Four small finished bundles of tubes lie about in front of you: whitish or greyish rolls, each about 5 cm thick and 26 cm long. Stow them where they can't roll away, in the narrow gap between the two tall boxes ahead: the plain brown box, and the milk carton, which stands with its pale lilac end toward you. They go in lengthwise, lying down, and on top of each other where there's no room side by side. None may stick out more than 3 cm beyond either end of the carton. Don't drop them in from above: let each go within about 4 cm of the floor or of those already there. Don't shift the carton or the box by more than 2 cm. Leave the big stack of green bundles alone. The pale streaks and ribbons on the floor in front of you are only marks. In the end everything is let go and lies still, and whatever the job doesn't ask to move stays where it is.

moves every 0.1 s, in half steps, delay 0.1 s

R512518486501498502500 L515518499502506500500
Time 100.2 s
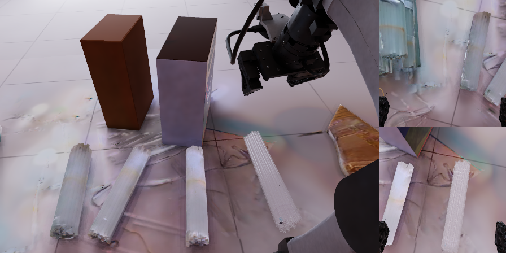C542 R537573360489591540596500527094 L407568321484587546595501530094

R525538473500496506500 L532538498504510501500
R533552459504494509500 L548554496508516502500
R530544456512490511500 L556548499515520506500
R521538458517486513500 L554542505521520507500
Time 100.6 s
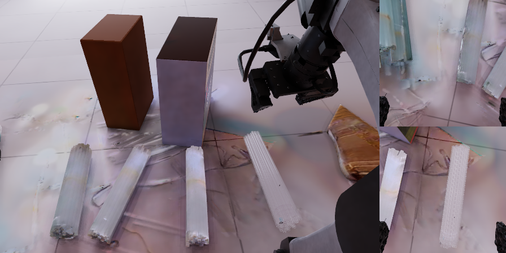C542 R543582355488593535597503524094 L412578319489589543597500525094

R509522473518486511500 L536524511519516505500
R505526479518486511500 L535528515519516505500
R508534477518486511500 L539534516522516503500
R514546468517488513500 L553550509520522501500
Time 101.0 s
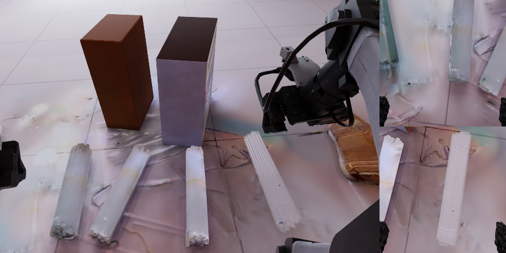C542 R547589348483591538596507525094 L419587317491587548599501516094

R506528477517488508500 L541528510520516501500
R501528480518486509489 L539524516522516501487
R501534480520486509489 L543530517525516500487
R508550467520490511493 L553548511523520499493
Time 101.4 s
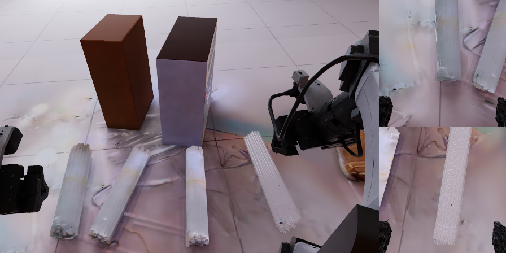C542 R551598343480589540596510526087 L426596316496585552600501506085

R501532478518490509500 L541530510521514499500
R497530481521488507492 L540526514521516497491
R497536481521490507493 L541530516523516498491
R501552471520494511500 L551548511524520496495
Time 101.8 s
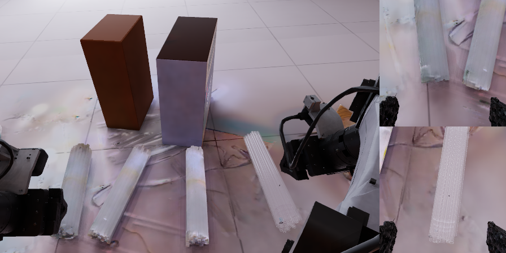C542 R554606337476587544596513525078 L433606315501583556600501497075

R495536480518492509500 L543532511521516497500
R492532484521492507500 L540524514524516496500
R491530487521492505500 L539518518524514496500
R492536482521496507500 L540528512522516495500
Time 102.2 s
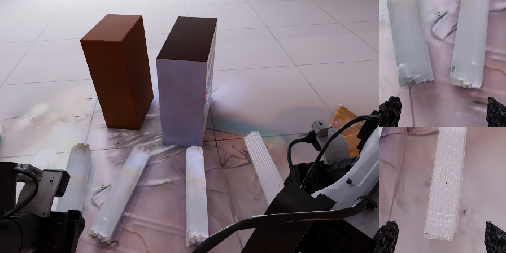C542 R556614333474584547596516524077 L439614314506580559599501489073

R491530485519494505500 L536522511520514495500
R490520491519494505500 L529510515520510495500
R488510499516492504500 L522498518518508494500
R485506501516494504500 L521496515516506496500
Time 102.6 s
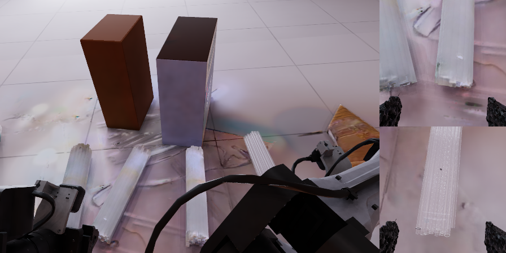C542 R557621329474581552596517522077 L444622313512577563598501481073

R485506501513494505500 L519496513516506496500
R486508499513498507500 L520498511514506495500
R485506501511498507500 L516498510514504495500
R485506501510498509500 L516496512514504495500
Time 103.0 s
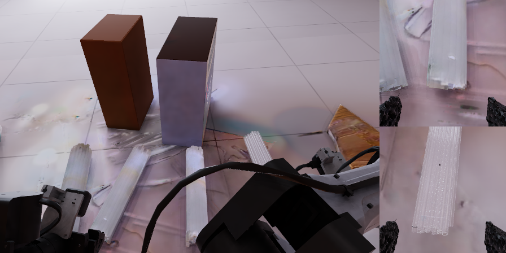C542 R558624328475580554596515523077 L446624313514576564598500478073

R484506500510498509500 L516496510514506495500
R485504501510500509500 L514494512513506497500
R483500502510498509500 L512490511511504497500
R484496504510498509500 L512486511511504497500
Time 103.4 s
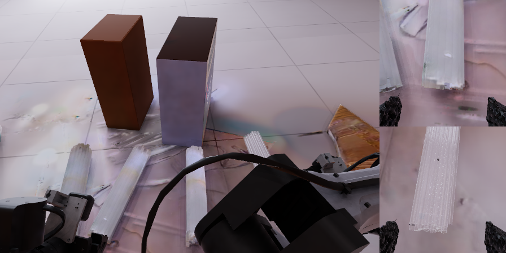C542 R558625327475580555596514523077 L447626313515575565597500477073

R482494506508498508500 L510484511511504497500
R482494506508498510500 L508484510511502497500
R482494506508498510500 L508486510509502496500
R482494506508500510500 L508486510509502496500
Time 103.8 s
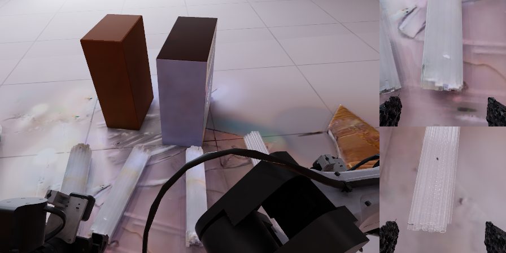C542 R558625327475579556596514524077 L447626313516574566597500476073

R483496504506500510500 L508488508507502498500
R485496502504500507500 L507492506505502497500
R489496501 L503496503
R492498498
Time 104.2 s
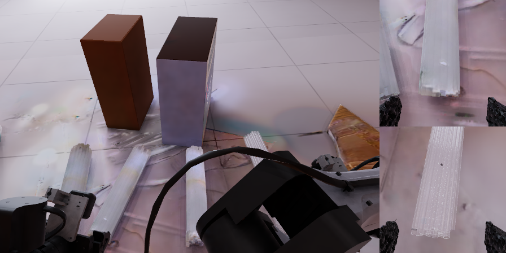C542 R557625328473577558596515525077 L448625314517571568597500475073

R493500496
R493500496
R495500497
hold
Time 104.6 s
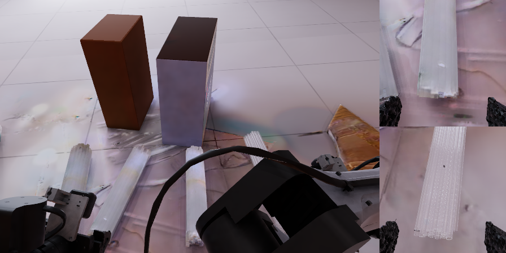C542 R556625327472576558595517524077 L449625314518571568597500475073

hold
hold
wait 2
R497512505 L500512508502500500500
R494524509504500501500 L502524515504500499500
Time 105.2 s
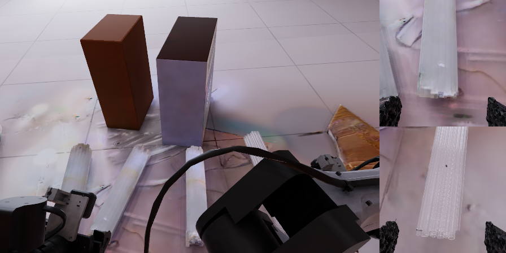C542 R556625327471576558595518525077 L449625314518571568597500475073

R494536515506502501500 L504536526506500500500
R501540523511504499500 L506538534508500500500
R507538531514504495500 L508534541511498499500
R505540528513506497500 L509528548515498498500
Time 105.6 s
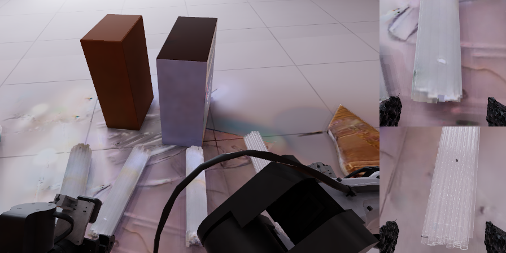C542 R552631328467574558594522526077 L449633316519572567597499475073

R507536529513506497500 L508518549519498499500
R513530532514506495500 L509512548521500499500
R519518531514506493500 L508500543521500499500
R522510528513506491500 L505492538519500499500
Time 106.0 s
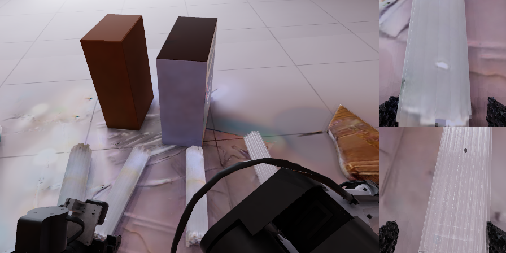C542 R549638329465572561594524526077 L450640320519570568597498475073

R525502525510506492500 L505484530516500500500
R522498520508504492500 L503484521512498501500
R518496517508504494500 L501488515508498502500
R517496516508502494500 L500496508
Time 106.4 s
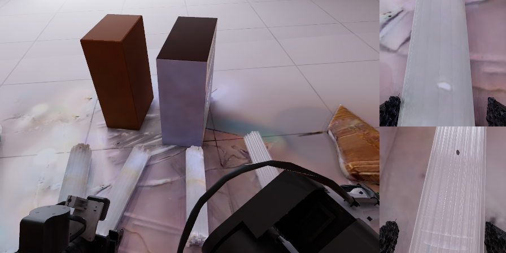C542 R550639331467571563594522525077 L451639323520566572597498475073

R515496514505502495460 L501498504501498502460
R513496514505502495460 L499500504501500502460
R512496511505502495460 L500500502501498502460
R510496509503502495460 L497500503501498502460
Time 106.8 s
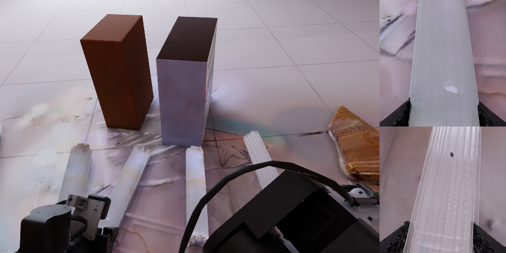C542 R551639332468570564595521524050 L451639323520565573597499474046

R507498506503500497460 L498500501500498502460
R501498502502500499460 L498500501500500500460
R500478500 L500478500
R500454500 L500456500
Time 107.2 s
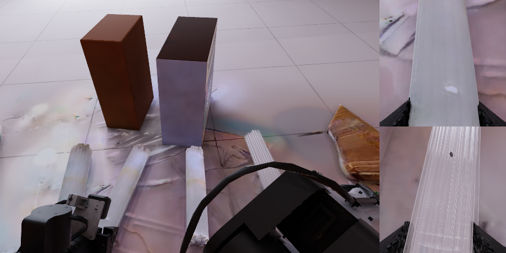C542 R552639332469570564595520524050 L451639324519565573597499475045

R501422502 L500424500
R501396502 L501398504
R498416500 L500426500
R487452493496500507490 L499470487490500500490
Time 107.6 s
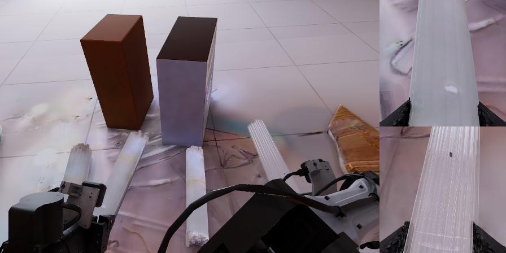C542 R554629334472569566596515525050 L451627326519561577597501475045

R481484487493500511490 L499508479485500501490
R486488490494500507490 L500510484487500501490
R491488494 L500498492
R495486495 L501492496
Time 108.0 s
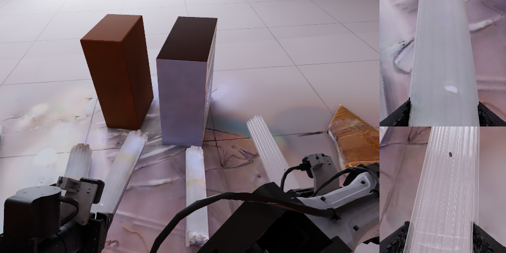C542 R552627333470570565595518524049 L451627324519565574597500475045

R499486498 L500488498
R500490498 L501484502
R502496499 L503486505
L501492504
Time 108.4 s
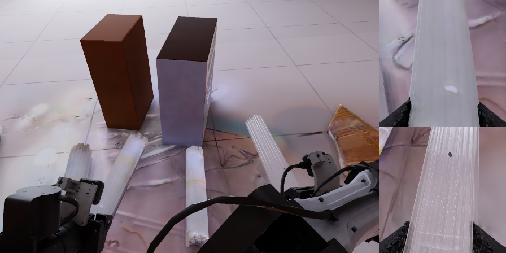C542 R552625333469570565595520524049 L450626324519566573597500475045

hold
hold
hold
L502498523500500498490
L503498544499498498490
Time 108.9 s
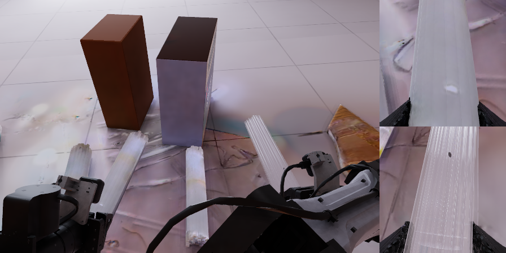C542 R551625333469570565595520524049 L451625324519566573597500475045

R496490499492498498490 L506496574499498496490
R490478500486496497490 L510490593503500495490
R487476501484498496490 L511480589510500492490
R474464496476500498490 L516474593515502491490
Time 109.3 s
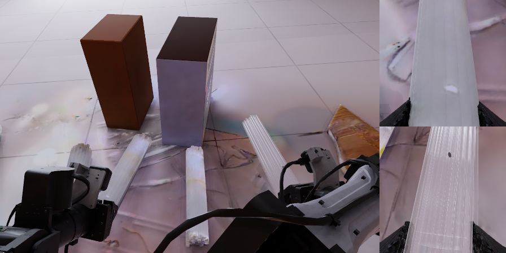C542 R551622333469572562595518527049 L452629332518572567597498476045

R465458491465504500490 L520476596515502489490
R471462491467508500490 L518484579513502491490
R472462487465514500490 L521488580513502491490
R471464483459520498490 L525490582513500491490
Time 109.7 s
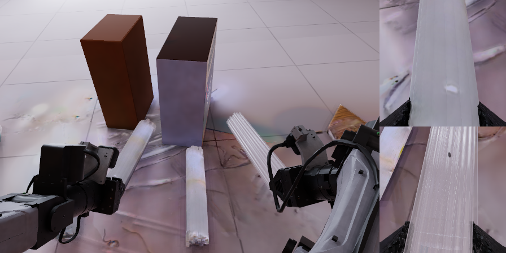C542 R545614334468579552593517532049 L453628344520570568597496476045

R473468483466518498490 L524492576511500490490
R477464484468522496490 L527494581511498490490
R482470481468526494490 L529496583511498490490
R478468482471524493490 L529500590511498490490
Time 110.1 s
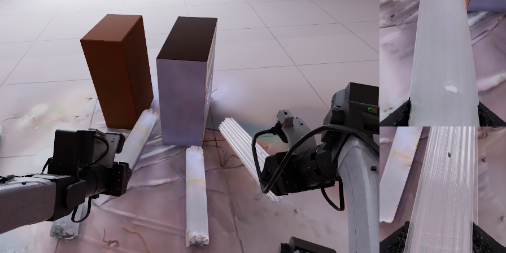C542 R538607331469586540594520529049 L456628355521569570597494477045

R476466482473524493490 L527504591511496490490
R478468480475528494490 L527506591510496492490
R478468482477528492490 L527508591510496492490
R475468484481526493490 L524514593510496492490
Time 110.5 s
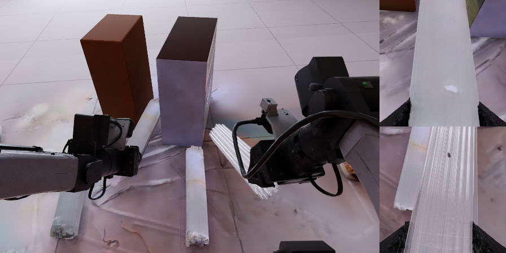C542 R531600327471591530594522525049 L460629369523567571597490478045

R473470483485526492490 L519520591508496494490
R473470485487524493490 L517526591506498493490
R472474489493524494490 L516526584505500495490
R476478498498524493490 L515524574505502495490
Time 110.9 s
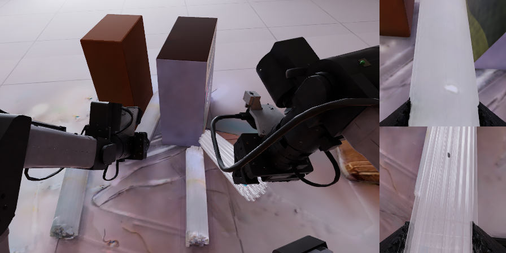C542 R523594322472593522595523523049 L463632383523565572597488479045

R479484503500522494490 L511522563503502495490
R484486508501520494490 L508522551
R488488514503520495490 L507524539
R494492515505516495490 L504526524
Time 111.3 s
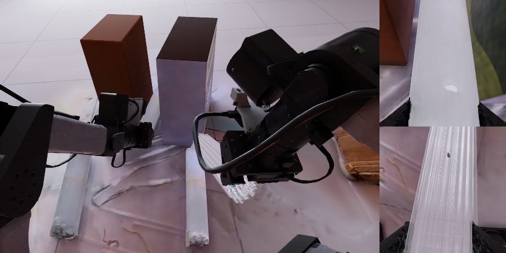C542 R518591319473594519595523520049 L465633393524563574597488479045

R492494517507514496490 L506530516
R491496518507512496490 L507532512
R487496517509510496490 L507534512497504497490
R487494519509510496490 L508534510495504497490
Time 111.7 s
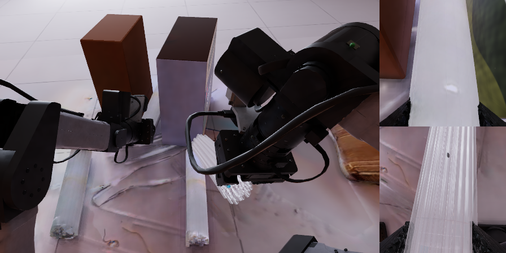C542 R516590318474595519596523518049 L465634397524562575597488479045

R485494521509508498490 L510534511495504497490
R484492523511508499490 L510532511495504497490
R488494524511508499490 L507534504495504497490
R492496525511508499490 L505534495494504499490
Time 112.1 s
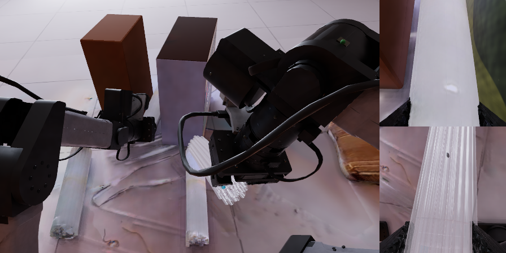C542 R514589317475595518596522518049 L466634400524561575597487479045

R496494526513510499490 L506534493492502498490
R496496526513508499490 L504534493494502499490
R496496526513508499490 L504534493494502499490
R496496526510508500490 L504530493494502499490
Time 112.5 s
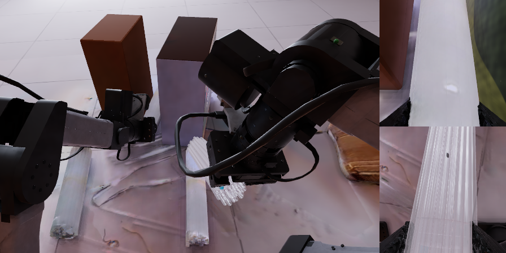C542 R514590318476595518596521517048 L466636400524562575597487479045

R494496523510506500490 L503518495
R493494519508504502490 L503506497
R494496515506502501490
R494496509
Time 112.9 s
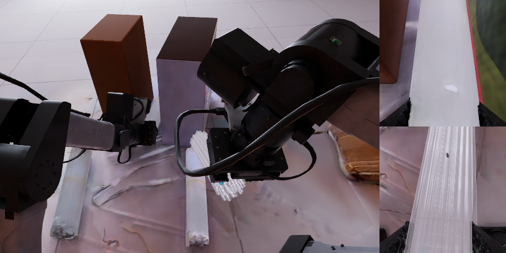C542 R514589320477595522597520515048 L466638399525563573597486479045

R497498503
hold
hold
hold
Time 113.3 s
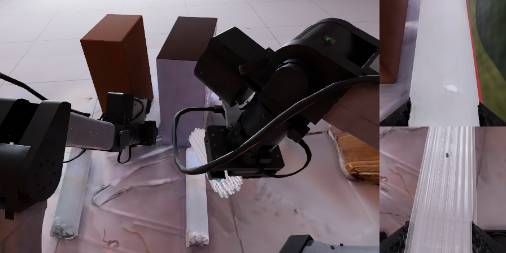C542 R513589321477595523597519515048 L467638399526563573597486478045

hold
L500502498500500500514
L500502498500500500512
L500500498500500500511
hold
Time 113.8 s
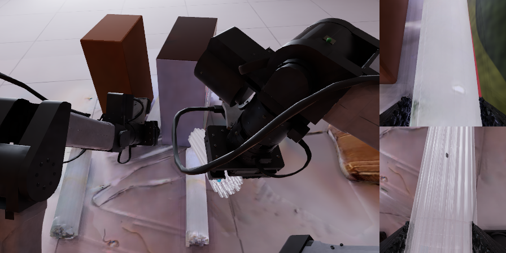C542 R513589321477595523597519515048 L467638399526563573597486478056

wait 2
L498484491
L496466483
L495438472
L492404467
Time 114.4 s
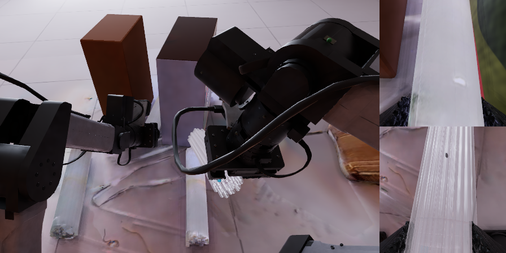C542 R513589321477595523597520515048 L466639398525564572597486479056

L492378465
L478396449
L462434429495498503500
L451474422489496503500
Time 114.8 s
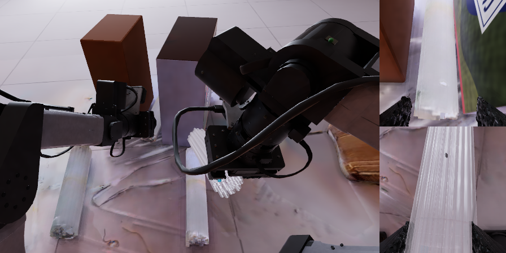C542 R513589321477594523597520515048 L466624393526560575596486478056

R481496503 L439488423486494505500
R463494507502498500490 L425488428490492506500
R452492513 L427482430492494506500
R433496520 L432478434496494507500
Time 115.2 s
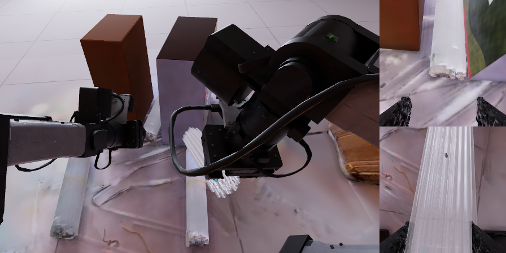C542 R511588320475594523596521518048 L458624382523565572597485482056

R418498531505506497490 L439478438496496507500
R405496536507506498490 L440484434496496507500
R426498533508508500490 L451486449496498507500
R428498534510512500490 L452490445494496507505
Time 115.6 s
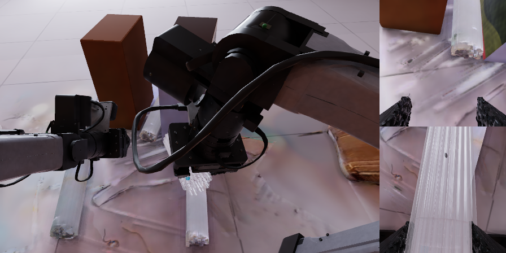C542 R499588322478595520596518521048 L450622373520566573598487486056

R426502533510514500490 L450490442494496507505
R409504535511512499490 L443494430494494507500
R424508533509512498490 L452492443495496505500
R427512537513516499490 L457492440495496505509
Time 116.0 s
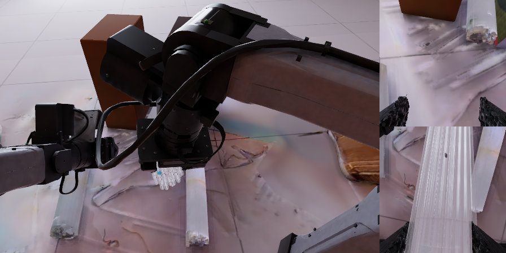C542 R487588325479595523597517519048 L443622365516567572599488489061

R425512543515518498490 L458494436494496507509
R414514549517520498490 L453498422494494507505
R427514544513518497490 L462496439494496507500
R438522553517524496490 L463498433494496507511
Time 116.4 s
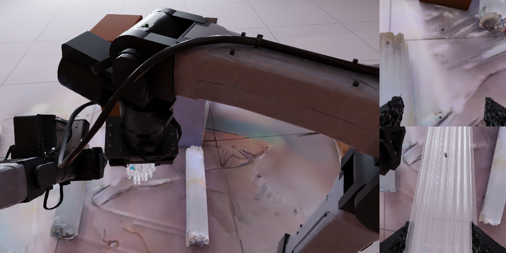C542 R476589329481594527598516515048 L437622357512568572599490493069

R444524560520530495490 L463502423494494507511
R442528566522532493490 L460506412492492506506
R447536571522532493490 L465504407492490506510
R459538574523532491490 L472506406492490506510
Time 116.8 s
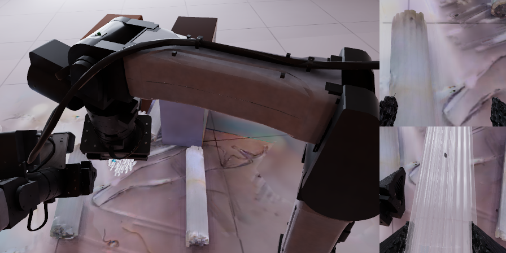C542 R467592336486593535599513505048 L432622347507568573600492498082

R470534573523530491490 L478512406492490506506
R477536585527526490490 L482516405490490508500
R485540595530524489490 L486520406487488509500
R493538593530522489490 L486520414487488509500
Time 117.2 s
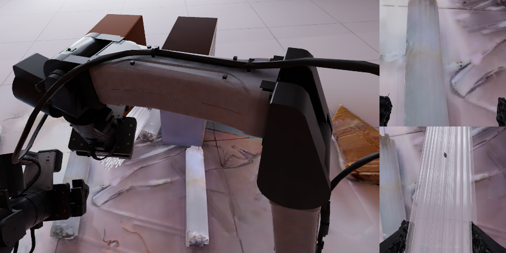C542 R462597344493590543599510496048 L430621334503567574600493502090

R496542598530516487490 L488522425487488509500
R500542599531512485490 L488524433486488507500
R505548604531508483490 L487526435486486507500
R508546584525506482490 L489522446486488505500
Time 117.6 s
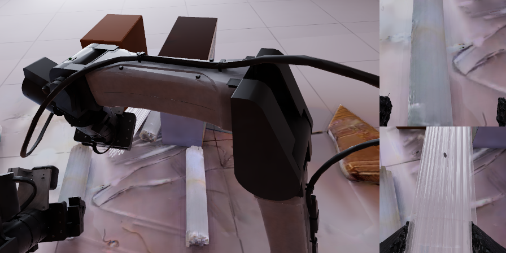C542 R460601357498585553599509489047 L431622326499568574600496505090

R515556582524504479490 L489520452488488505500
R517564580522502477490 L492520459487490503500
R523574590523502475490 L494520459489490503500
R522568578518504476490 L495518464489492503500
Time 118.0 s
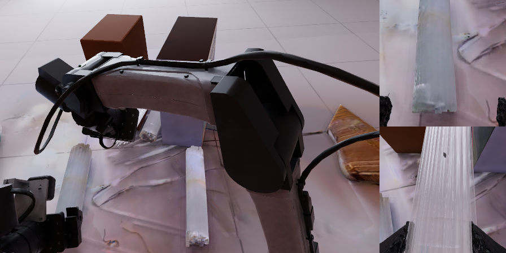C542 R461605368501579561599508488047 L430623321496568573600497508090

R520566579517504480490 L493516469491492504500
R517562580517502482490 L492516473491492504500
R521568590517502482490 L494514476491494504500
R523564574513502481490 L494512476491494504500
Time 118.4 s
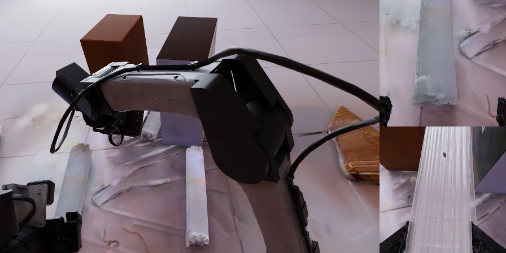C542 R462610379505575566599505488047 L430624319494568573600498510090

R519566573511500482490 L493510480491494502500
R514560567510498484490 L492510482491494502500
R510558568508496485490 L492510482493494502500
R513556563507498487490 L492508484493496502500
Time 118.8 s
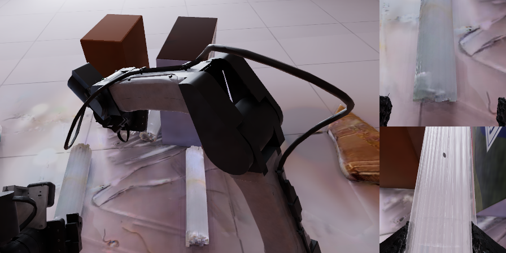C542 R464616389506572569599502488047 L430624318494569572599498510090

R509550554505498489490 L493508486493496502500
R502540540504498491490 L496506491495498503500
R499538531504498493490 L497502495
R497536528503498495490
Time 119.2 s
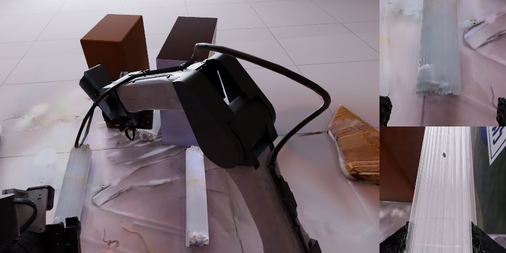C542 R466620395508571570599499489047 L430625316493571570599499512090

R497534530
R499536531
R499538529 L501496502
R500536527503498497490 L501496502
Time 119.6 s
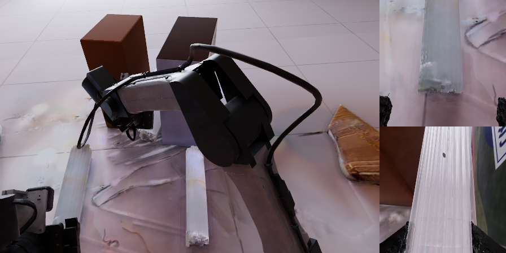C542 R466622398508570570599499490047 L429626316492571569599500512090

R498534524 L501496502
R499530522 L501496502
R500532516
R499532512
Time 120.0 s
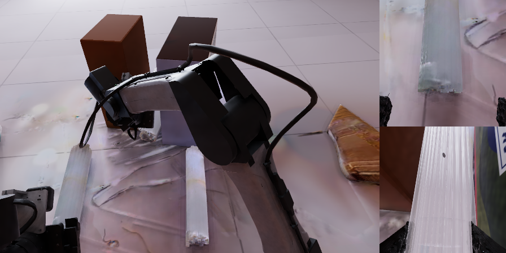C542 R466623400507570571600499490047 L429626316492571570599500512090

R500532510
R500532510
R500528508
R499516504
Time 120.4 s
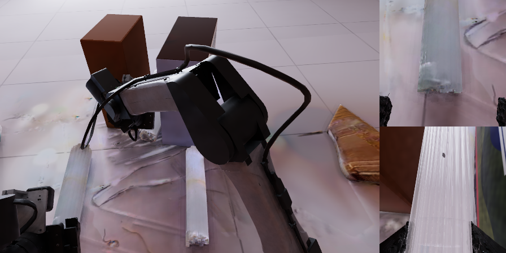C542 R466625401508570571600498490047 L430626316492571570599500512090

R500504502
hold
hold
hold
